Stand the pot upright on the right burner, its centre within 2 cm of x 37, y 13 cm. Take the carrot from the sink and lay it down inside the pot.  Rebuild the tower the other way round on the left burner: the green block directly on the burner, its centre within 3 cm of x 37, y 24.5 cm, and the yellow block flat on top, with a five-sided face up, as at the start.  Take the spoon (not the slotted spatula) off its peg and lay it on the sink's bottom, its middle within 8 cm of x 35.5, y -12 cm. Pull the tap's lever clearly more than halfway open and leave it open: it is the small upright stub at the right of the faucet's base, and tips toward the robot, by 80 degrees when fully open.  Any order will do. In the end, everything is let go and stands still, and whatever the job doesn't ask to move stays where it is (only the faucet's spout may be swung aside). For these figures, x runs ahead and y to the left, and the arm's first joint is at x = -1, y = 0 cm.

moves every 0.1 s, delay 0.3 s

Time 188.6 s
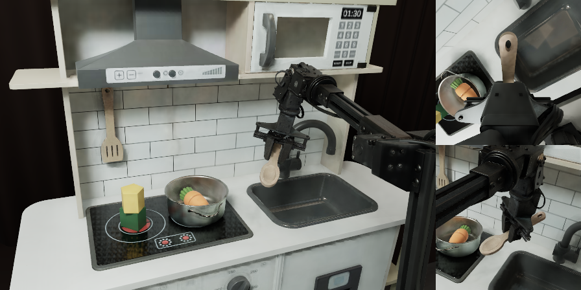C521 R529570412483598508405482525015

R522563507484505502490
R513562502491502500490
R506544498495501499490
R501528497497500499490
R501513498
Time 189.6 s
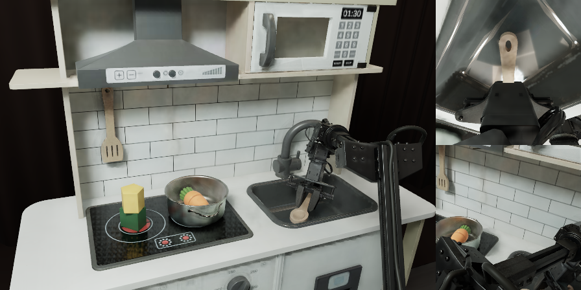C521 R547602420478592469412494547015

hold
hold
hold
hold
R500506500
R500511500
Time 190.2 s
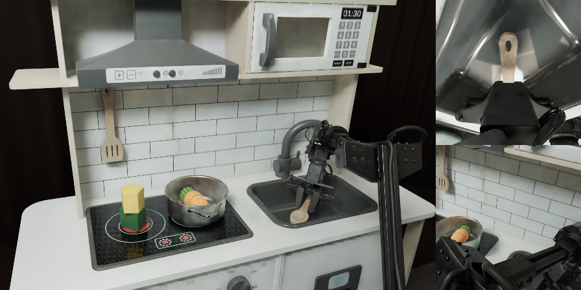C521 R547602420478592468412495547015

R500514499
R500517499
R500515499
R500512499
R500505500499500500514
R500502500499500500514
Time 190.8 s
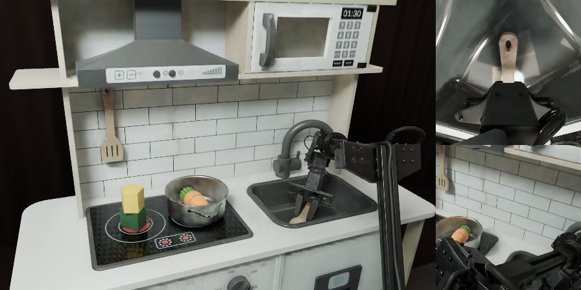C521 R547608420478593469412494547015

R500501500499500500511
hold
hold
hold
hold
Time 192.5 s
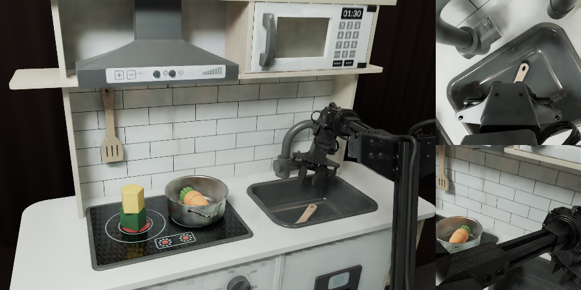C521 R549590432486595527402482510020

R503483521533488498500
R503490521529489498500
R502494518519493499500
R501496515511498501500
R500498509505500501500
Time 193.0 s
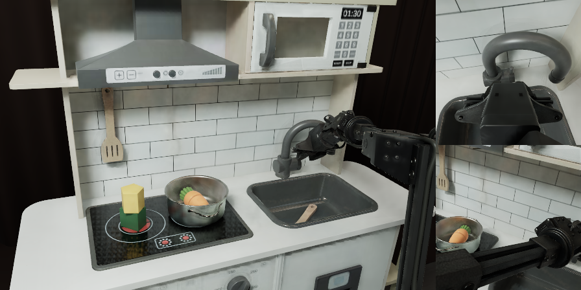C521 R549580443475562574404496471020

R501500503
R500498501
R500496502
R500496501
R500497501
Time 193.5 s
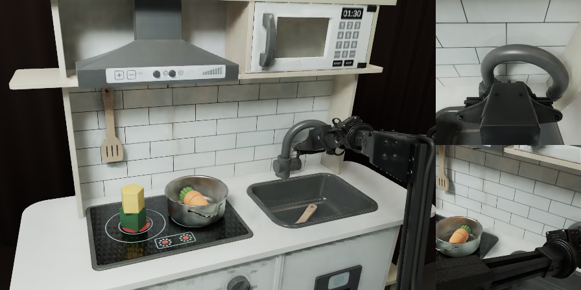C521 R549579447471552580406500466020

R500497501
R501498501
R500498501
hold
hold
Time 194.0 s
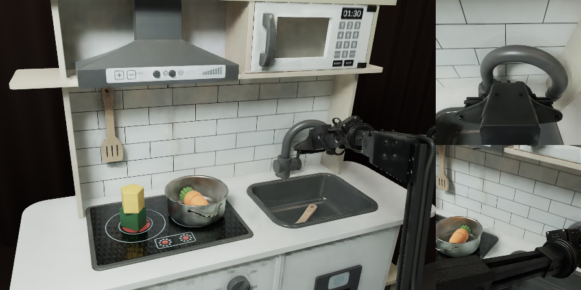C521 R549579447472552581406500467020

R496504506500499500500
R491507512
R490512515
R490514515
R490510509499498501495
R494506502499499501495
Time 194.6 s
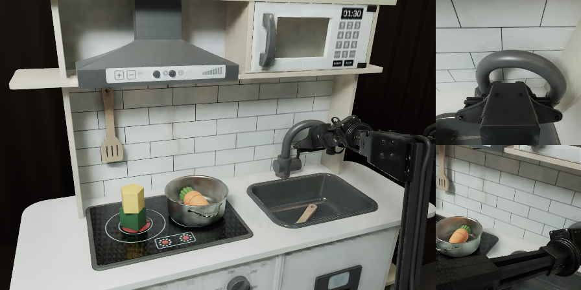C521 R549580451473551582405501468020

R495501500499499501495
R495500500500499500495
R495500500500499500495
R495500499500498500495
R498501499500499500495
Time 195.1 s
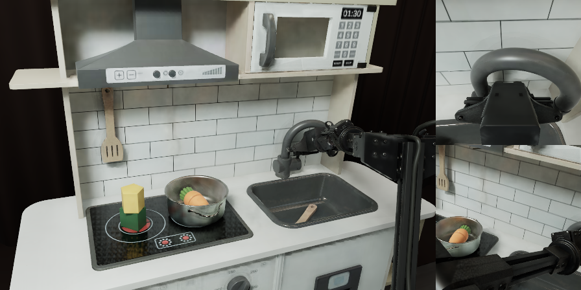C521 R548583454472551581405500468014

R498501499500499500495
R500501500500500501495
R499501500499500501495
R499500500500500500495
R504500494500500499509
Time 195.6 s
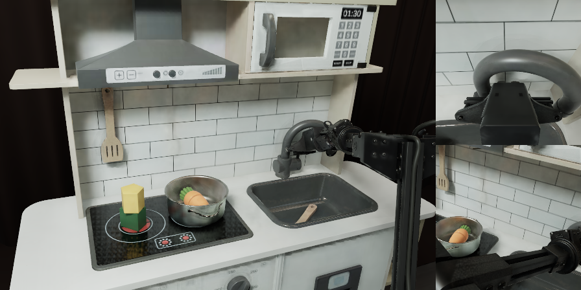C521 R547582454471551581406500467007

R508500488
R509502486
R508506484
R508508486
R507510487
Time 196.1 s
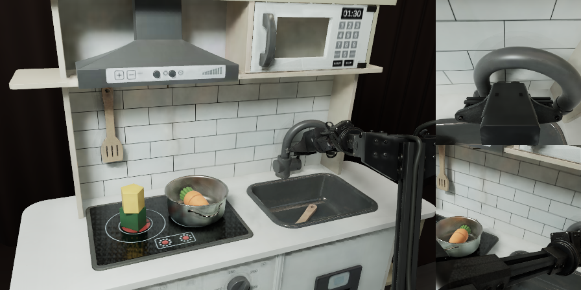C521 R548583452471550582406500467008

R507517490498502500500
R506523491497502500500
R504522494
R504518495
R503515496
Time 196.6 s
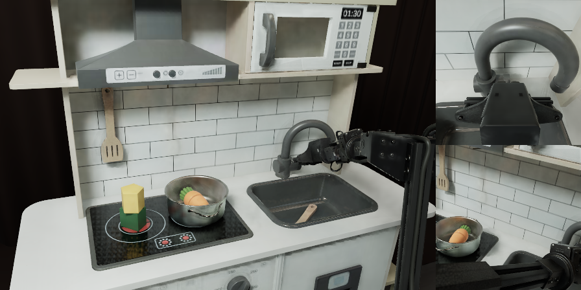C521 R550586447471550582406501466008

R502512497497500500500
R502512496496500500500
R503511497497501500500
R502512497497501500500
R503512497496501500500
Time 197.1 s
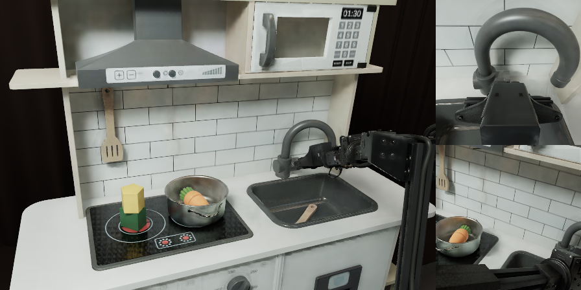C521 R550588447471548583406501466008

R502508498
R501503499
R501502499
hold
R501501500500500500517
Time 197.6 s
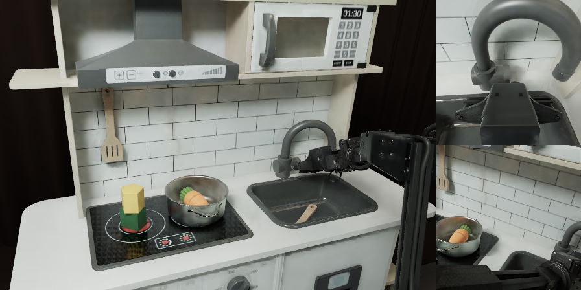C521 R550590446471550582406500467008

R501501499500500500517
R501498500501500500510
R500492502
R500495502
R500496501
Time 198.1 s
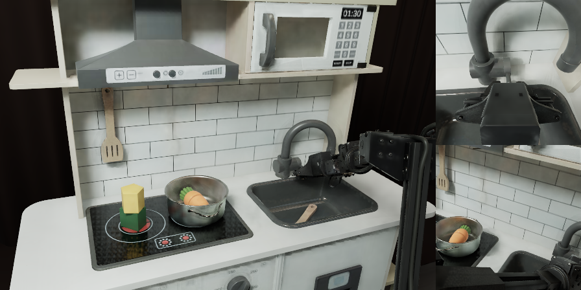C521 R550594445471553580406499467023

R501490495
R502485488502499500500
R507480476500500500526
R511476466497501499526
R511469464495503498515
R509464467494504497500
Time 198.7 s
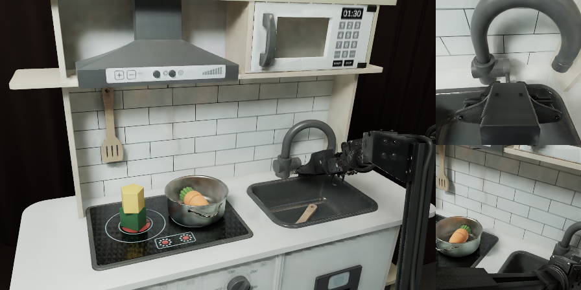C521 R551591442472552580405499468029

R506466478497502497500
R504474488499501497500
R502486495
R500494499
R500495501
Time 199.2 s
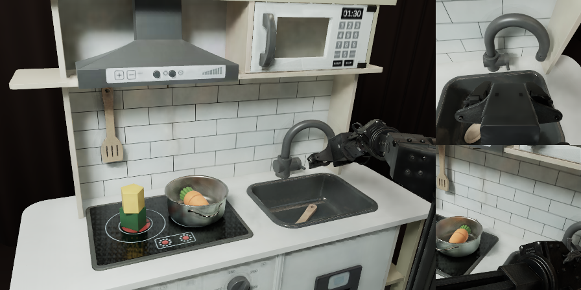C521 R556579428477561576404499472049

R499495501
R499496500
R500497500
R500497501
R500498501
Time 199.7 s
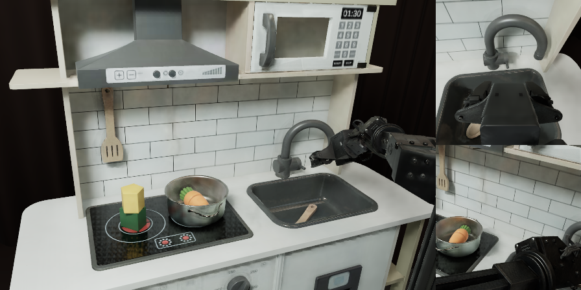C521 R556577427478562576404500472049

hold
hold
hold
hold
hold
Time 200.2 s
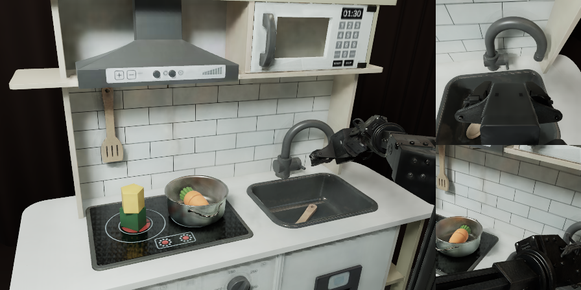C521 R556577427478561576404500472049

hold
hold
hold
hold
hold
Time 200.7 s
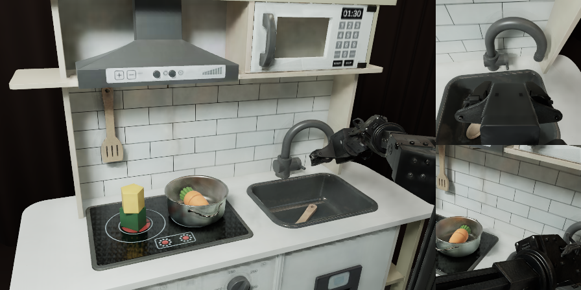C521 R556576427478561576404500472049

hold
hold
hold
hold
hold
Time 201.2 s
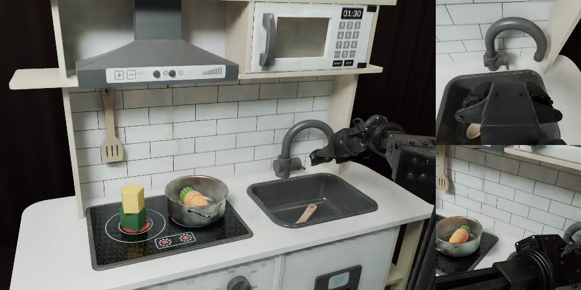C521 R556576427478561576404500472049

done
